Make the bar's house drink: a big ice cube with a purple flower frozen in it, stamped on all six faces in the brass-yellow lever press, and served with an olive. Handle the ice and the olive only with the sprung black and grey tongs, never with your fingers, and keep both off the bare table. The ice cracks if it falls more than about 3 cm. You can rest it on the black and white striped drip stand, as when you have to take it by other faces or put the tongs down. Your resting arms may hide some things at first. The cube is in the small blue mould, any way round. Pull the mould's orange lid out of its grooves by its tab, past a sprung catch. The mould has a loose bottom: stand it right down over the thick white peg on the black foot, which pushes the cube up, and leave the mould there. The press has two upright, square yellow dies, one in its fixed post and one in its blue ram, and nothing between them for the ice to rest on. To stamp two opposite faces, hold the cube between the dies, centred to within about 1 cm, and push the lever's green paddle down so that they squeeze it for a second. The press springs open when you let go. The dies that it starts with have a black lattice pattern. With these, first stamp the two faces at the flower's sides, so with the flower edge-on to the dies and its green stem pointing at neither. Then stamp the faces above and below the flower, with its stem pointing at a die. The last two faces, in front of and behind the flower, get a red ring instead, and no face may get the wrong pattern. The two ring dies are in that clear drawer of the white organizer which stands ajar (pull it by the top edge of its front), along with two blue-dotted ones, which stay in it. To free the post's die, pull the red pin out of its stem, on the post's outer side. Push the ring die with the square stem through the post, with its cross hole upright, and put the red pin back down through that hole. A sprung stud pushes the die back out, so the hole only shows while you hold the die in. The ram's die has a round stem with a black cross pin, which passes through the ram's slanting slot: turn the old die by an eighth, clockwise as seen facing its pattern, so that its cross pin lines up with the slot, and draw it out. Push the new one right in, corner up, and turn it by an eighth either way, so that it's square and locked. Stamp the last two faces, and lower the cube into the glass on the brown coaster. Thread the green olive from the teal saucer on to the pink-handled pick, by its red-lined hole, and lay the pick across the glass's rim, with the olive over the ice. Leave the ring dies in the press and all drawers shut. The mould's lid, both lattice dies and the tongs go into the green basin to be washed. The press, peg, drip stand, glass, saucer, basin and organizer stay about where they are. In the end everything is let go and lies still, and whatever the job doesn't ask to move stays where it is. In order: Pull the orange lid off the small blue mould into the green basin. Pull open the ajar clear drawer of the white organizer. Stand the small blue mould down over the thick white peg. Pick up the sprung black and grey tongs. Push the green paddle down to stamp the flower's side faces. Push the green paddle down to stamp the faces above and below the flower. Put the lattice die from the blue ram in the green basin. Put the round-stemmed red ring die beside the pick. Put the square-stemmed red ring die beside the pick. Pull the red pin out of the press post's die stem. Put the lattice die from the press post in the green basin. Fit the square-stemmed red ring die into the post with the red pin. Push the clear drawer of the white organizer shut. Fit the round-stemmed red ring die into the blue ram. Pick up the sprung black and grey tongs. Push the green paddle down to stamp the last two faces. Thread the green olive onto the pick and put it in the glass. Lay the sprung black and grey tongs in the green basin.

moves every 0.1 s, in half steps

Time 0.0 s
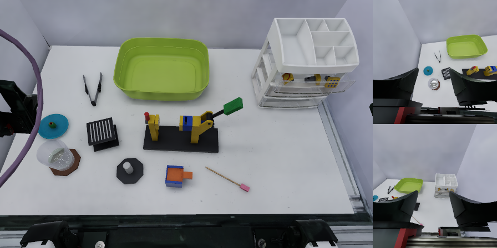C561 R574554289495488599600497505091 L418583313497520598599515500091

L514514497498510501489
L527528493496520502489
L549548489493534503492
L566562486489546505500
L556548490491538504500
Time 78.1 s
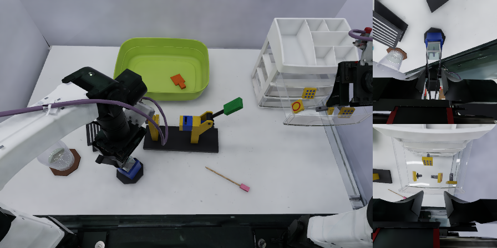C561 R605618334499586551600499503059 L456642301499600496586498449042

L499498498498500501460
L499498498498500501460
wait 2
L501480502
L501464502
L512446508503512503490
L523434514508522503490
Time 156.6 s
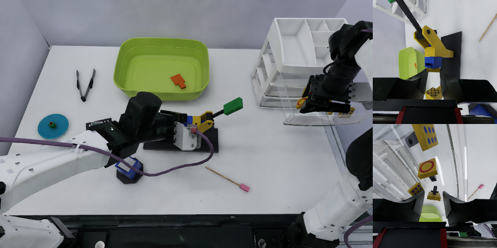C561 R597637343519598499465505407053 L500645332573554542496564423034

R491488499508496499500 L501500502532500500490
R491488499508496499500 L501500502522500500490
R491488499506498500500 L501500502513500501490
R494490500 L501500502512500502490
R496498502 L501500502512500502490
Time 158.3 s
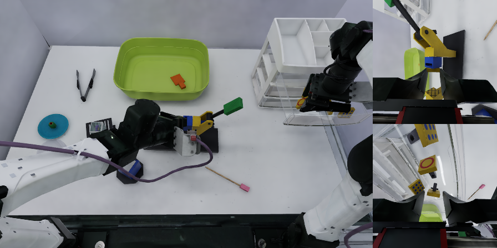C561 R596635343520598503466509407053 L500645332573551545496569428034

R500502500500500500460 L493500503509498501490
R498502501500500500460 L485500506509498501490
R500502500500500500460 L479500506509498501490
R500502500500500500465 L473500507507498501490
R504486498500502500465 L469500504507498501490
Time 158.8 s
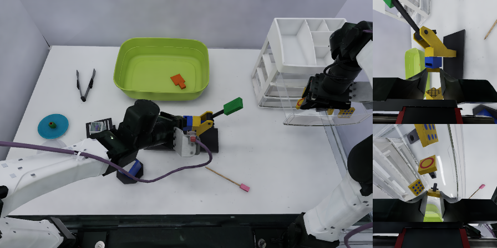C561 R596635343520598502466509407034 L500645332574551545495570429034

R507472497499502498465 L463500504
R509450496504504498490 L457500505503496501490
R512430497509504496490 L454500504
R504414494516500496490 L452500504
R495404487519496494490 L452500504503494501490
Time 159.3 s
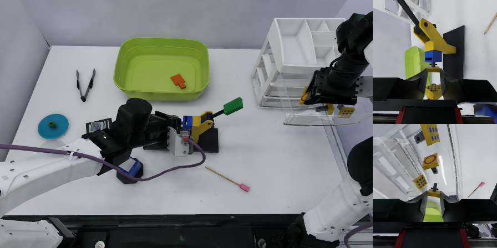C561 R596628343520598505465512407034 L496645332574550544495570429034

R491410484519496494490 L458500504503494501490
R475408471521488494490 L468500502503494501490
R456414460521480494490 L478496500504496500490
R437420452519472494490 L487488501507498497490
R429446442511468495490 L488486503507498497490
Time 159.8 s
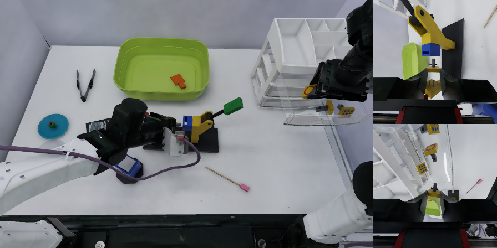C561 R589614338521596519473524407034 L493647332572553544495568427034

R428472439500466496490 L488484503509498496490
R425494438494464496490 L493480505509498496490
R448500456492472497490 L496480506509498496490
R450504456492474497490 L501486508507498497490
R449506454492474497490 L501492508
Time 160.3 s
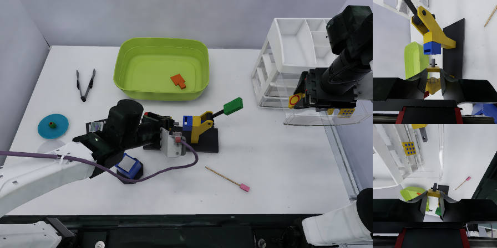C561 R576614330519596519490521403034 L492645332573551546495571429034

R434514443490468497490 L500498506
R447506455494472496490 L500500504
R452508457497474497490 L499502503
R452514457497476497490 L498504501
R440524449497470497490 L498504501
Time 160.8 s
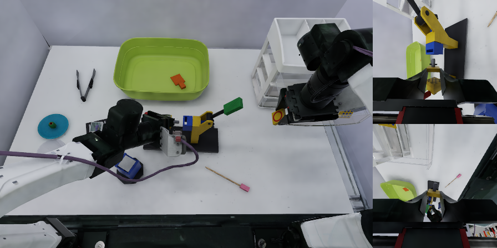C561 R564619320517598515507514401034 L492644332573550548497572431034

R451514464501476497490 L499506498
R454516471504478498490 L499504498
R453520474506480500490 L499504498
R442532468504476500490
R452522478506480500490
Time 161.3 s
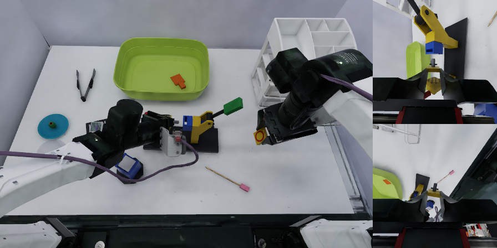C561 R553626311515598513525509404034 L492645332572550548497572430034

R455522484509482501490
R452528483509482501490
R441538472507478501490
R455526484507484501490
R454528488510486503490
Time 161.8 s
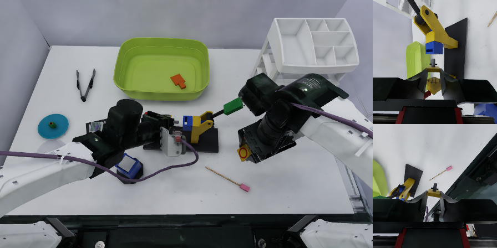C561 R544633304514598514538507408034 L492645332572550548497572430034

R452534489510486503490
R443546478507482501490
R454532486508486503490
R457536494509488505490
R457546494508488503490
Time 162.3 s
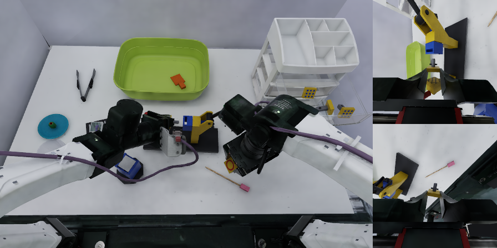C561 R536642299512598515548507413034 L492645332572550548497572430034

R448562484505484502490
R455546490506488504490
R458552498506490504490
R458558498506490504490
R453572491503486503490
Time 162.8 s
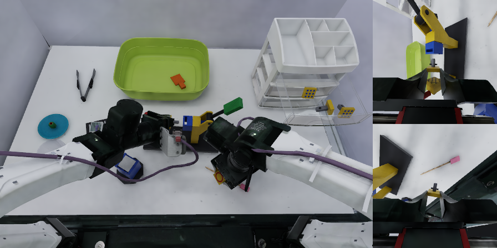C561 R530653294511598516557507418034 L492645332572550548497572430034

R461556494503490503490
R467550505506494504490
R471544509507498506490
R477544507504498505490
R481544508
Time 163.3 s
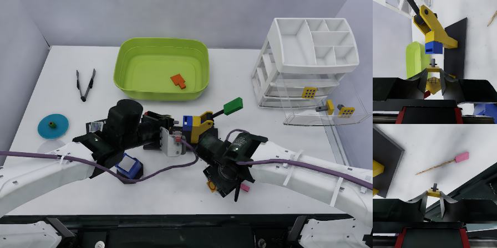C561 R526664292510598516560507420034 L491645332572550548496572430034

R485536510
R485530510
R489526509
R489522509
R490522508
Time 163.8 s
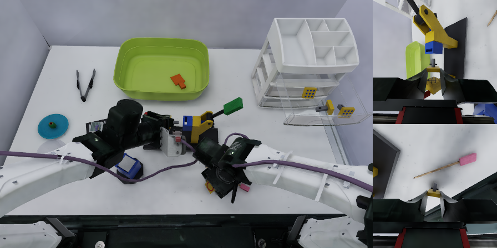C561 R526669292509598517560508420034 L491645332572550548496572430034

R491522506
R491522506
R493516505
R491512506
R493512505
R491512506
R493512505
R493512505
R493512505
R493512505
R493512505502500499516 L501480493
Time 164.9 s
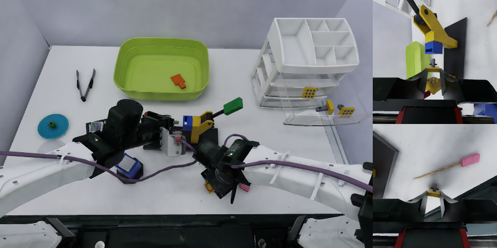C561 R525670292509598517560508420034 L491645332572550547496571430034

R493512505502500499516 L501460487500502500490
R496498506502500499515 L494430490497500499490
R501478508 L490394497500496494490
R506452509 L488374535496486484490
R506432509 L480380562485476480490
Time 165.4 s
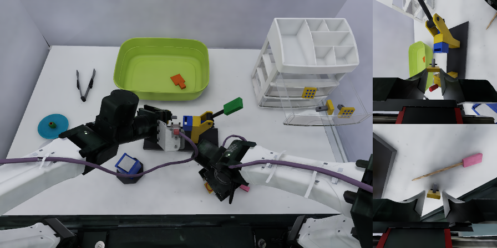C561 R525671292510598517560508420049 L490634333572550548499570429034

R504424509 L475416581476468477490
R502424510 L475450583467468477490
R509442505 L486482555468476480490
R510458504 L486492555468476479490
R510468504 L487482564471474475490
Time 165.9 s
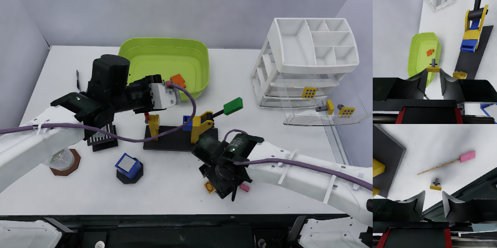C561 R525664293509598517560508420049 L484628348567551554519558421034

R507470508 L492472559478478479490
R504470509 L489474569479474476490
R502470510 L489478569477472475490
R502470510 L494480559480478478490
R499472509 L487484570478474477490
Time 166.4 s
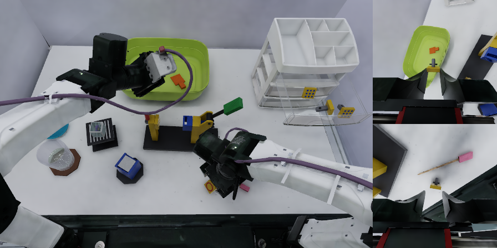C561 R525662293509598517560509420049 L481628362563552558538544419034

R502482506 L485488571477472475490
R503494501 L491484562480476478490
R504502500 L488490567479474476490
R503504501 L487496568477472475490
L491490562480476478490
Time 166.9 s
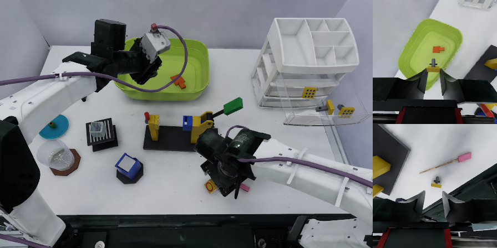C561 R525660293509598518560509421049 L478630375559554560555529421034

L487500568479474476490
L485506569478472477490
L491502562480476478490
L487514564480474478490
L487526559481474480490
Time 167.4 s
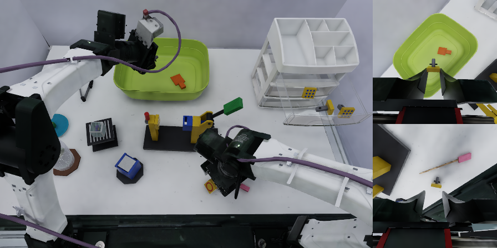C561 R525660294509598518560509421049 L474636387555556562568513428034

L488528561481474480490
L489542558484476483490
L490552549486480486490
L498556533490486491490
L509550529498490494490
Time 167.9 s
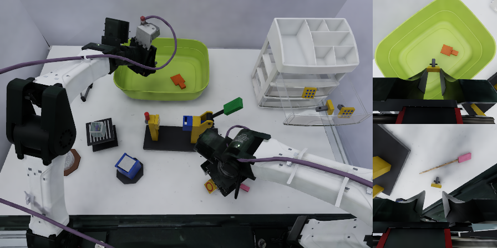C561 R525660294509598518560509421049 L472652394552562559576498435034

L513540527503494497490
L514532529507496497490
L512520525510496498490
L513524521508496499490
L512524519508496499490
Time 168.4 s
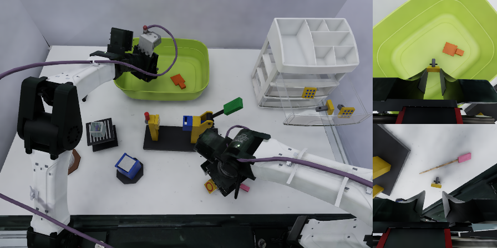C561 R526660294509598518560509421049 L473660396552562559576497436034

L511524517506496500490
L509526516504496500490
L509522511
L509516511504496500490
L512510513506496500490
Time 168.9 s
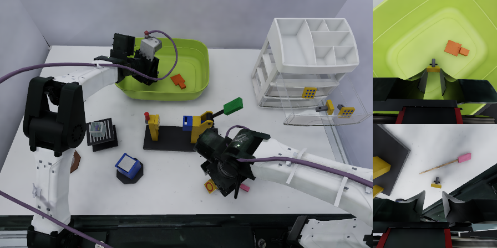C561 R526660294509598518560509421049 L473666397551563559577497436034

L512510513506496500490
L511512511506496500490
L512514508
L512508508
L514502507
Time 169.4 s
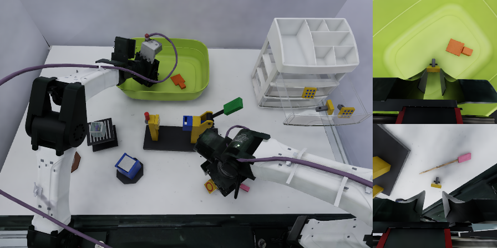C561 R526660294509598518560509421049 L473669397550563559577498436034

L513496510
L514494507
L514494507
L514494507
L513496506
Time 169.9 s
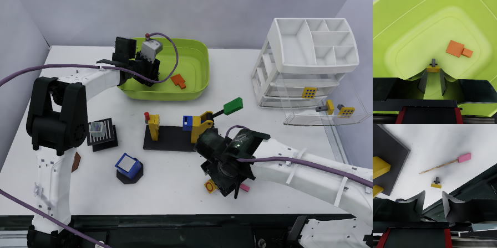C561 R526660294509598518560509421049 L474669398550562560578499437034

L508498503
hold
hold
L496502502
hold
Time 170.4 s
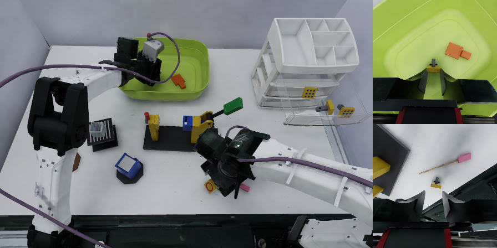C561 R526661293509598518560509421049 L475668398550561561578499437034

hold
hold
hold
hold
R514490503497490499500 L500498500498502501518
R528478506497480497500 L500498500498502501518
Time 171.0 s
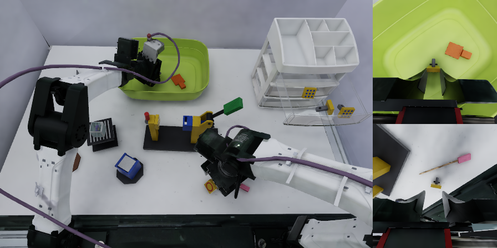C561 R526661294509598518561509421049 L475669398550561561578499437041

R547464509495466493500 L502498499498502501517
R559450506492454490500
R562436503492444490500 L496474500500500500500
R562426505492438490500 L489452500502500499500
R557426503493438492500 L488424496503500497500
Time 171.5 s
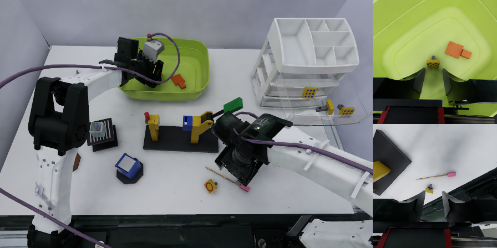C561 R538655298513598516577501436049 L475669398550563560578498437050

R556428501491438493500 L487394494507500495500
R543442495491448495500 L488382498510500494500
R542442496491450495500 L487354501514500492500
R542442498491450495500 L490340502516500491500
R535444501493456499500 L488360498514500492500
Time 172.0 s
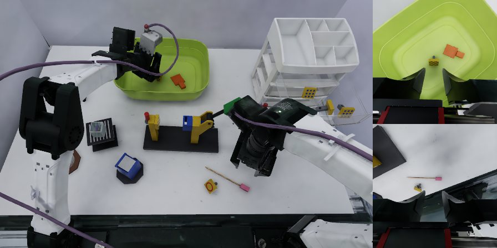C561 R548648299516598513591491459049 L474657397550561561578499438050

R538440504496456500500 L490364485513502490500
R539442501495452498500 L486370471511504489500
R535444501496456500500 L486382467511504489500
R533444502496456500500 L485384452510504487500
R533446502496458500500 L486394439512506487500
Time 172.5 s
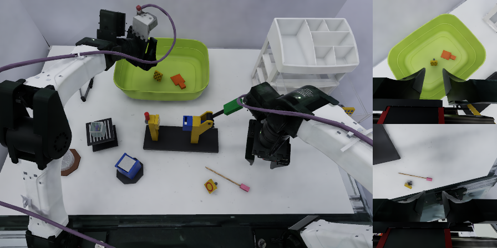C561 R555642301517598512597486479049 L473640394553555564577500437050

R535444505496458500500 L486402428509506485500
R523452504498466501500 L489418446510506487500
R525454503498466501500 L490420444515506483500
R527456502497464499500 L489426435518508482500
R533450508497462499500 L487434415518508480500
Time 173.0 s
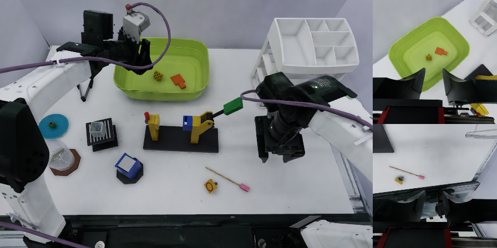C561 R562637303517598511598483498049 L471632381558552563575497434050

R524456505498468501500 L490428439520508481500
R525456507497466499500 L494420442526508479500
R526460507497464497500 L494428438528510478500
R533454512497462497500 L490446416525510477500
R525462509497470499500 L493450434523508482500
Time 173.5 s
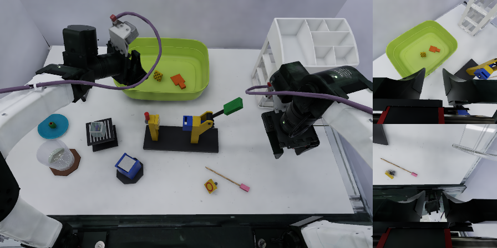C561 R568632305518598512597481515049 L469627367564542564572495431050

R526464511497468497500 L493444436527510481500
R528464510496466495500 L495450433529510480500
R535460516496462495500 L488468412525512477500
R528464515498470496500 L491468430522510480500
R529466514498468496500 L493466434525510481500
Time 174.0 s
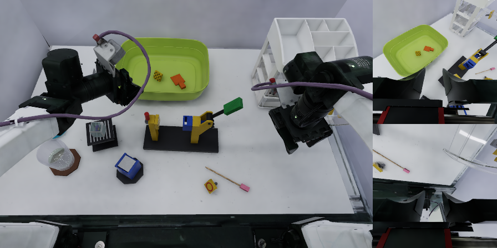C561 R574628307518598512593479531049 L467624353570529565569495427050

R530466516496464495500 L495474433527510481500
R536460520496462495500 L491494413526512479500
R528466517498468496500 L492488432521510483500
R528466517498468494500 L495488439525510481500
R530466516498464494500 L496496441526510483500
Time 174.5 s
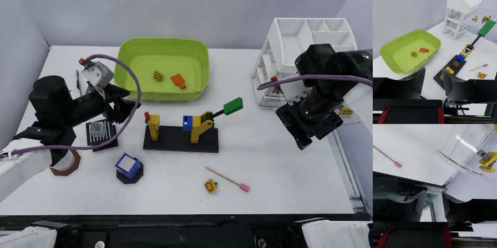C561 R579625309519597512586478546049 L466627341575517563565496424050

R536462524498462494500 L493522423523510482500
R527468519498470496500 L493512440520508485500
R531468522498466494500 L499510451523508487500
R532466526497462493500 L502516456524506486500
R535464529497462493500 L501532454523506487500
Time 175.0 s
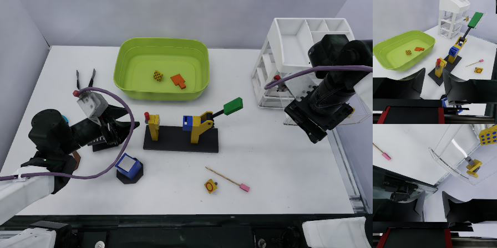C561 R586621313520597513576477561049 L465635330579508561562496421050

R544462538497456493500 L517528474515506490500
R550464542496450491500 L533498502516506491500
R555466555495444489500 L532472511519504492500
R556468564495440489500 L521470509517502495500
R549476577495438489500 L505468511515496494500
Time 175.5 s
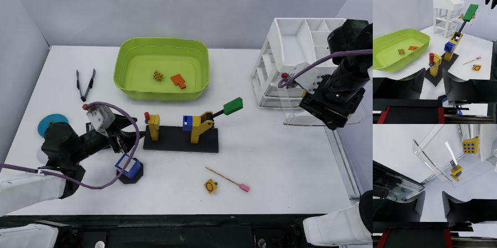C561 R596618322522597513556476579049 L470641328582504558558497419050

R545484585495440489500 L499472509511496495500
R531486576499450492500 L499478509509496496500
R526492574501458493500 L499482507507496497500
R523492566504464494500 L500484506506496498500
R520492561507468495500 L500488504
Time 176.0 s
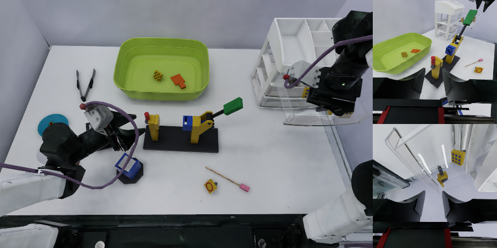C561 R603620332522597512534481592049 L469638329580501559559499420050

R519492557507472495500 L501492502
R513490549509478496500 L500494500
R509490539510484498500 L499496498
R506492532511488500500 L501496497
R505496524511492500500
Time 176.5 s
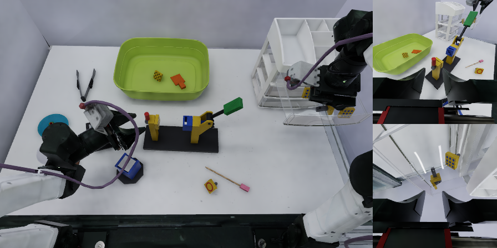C561 R606622337523596514524480595049 L469637330580500560560499420050

R503502523509494501500
R501508519507494501500
R500510515505494502500 L499504498
R501506513505496502500 L499504498
R498500512507496501500 L499504498
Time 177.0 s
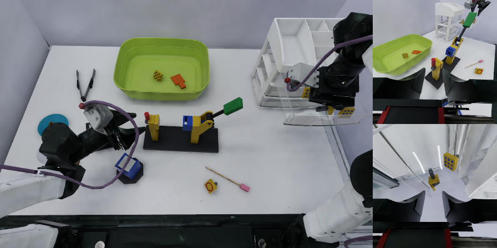C561 R607624339523596515523479595049 L470637329580500560560499420050

R496496510507496501500 L499504498
R495496509505496502500 L499504498
R495492509505498502500 L500504500
R495490509507498501500 L500506500
R495490509505498502500 L500506500
R494492507505498502500 L500506500
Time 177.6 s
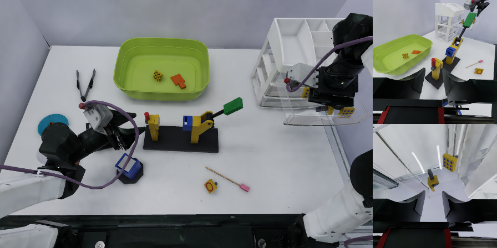C561 R607625339523596516522479595049 L470637329580500560560500420050

R495492504 L500506500
R495492504 L500506500
R495492504 L500506500
R496492502 L500506500
R499492503 L500504500
R501492502 L500504500
R501492502 L500504500
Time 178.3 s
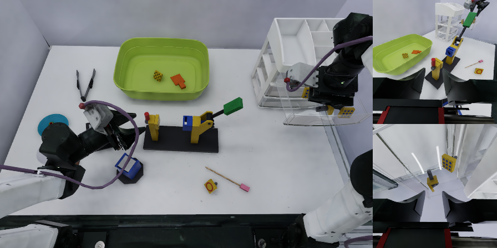C561 R607624340522596517522478595049 L470637329580500560560499420050

R498492501
R500494500
R499496498
hold
hold
hold
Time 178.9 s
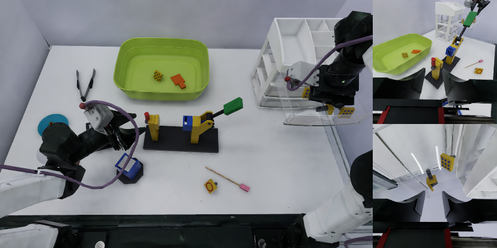C561 R607624340523596518522477595049 L470637329580501560560499420050

hold
hold
hold
hold
R496510500500498500500 L507500506500500500488
R489516505 L514500514500500500488
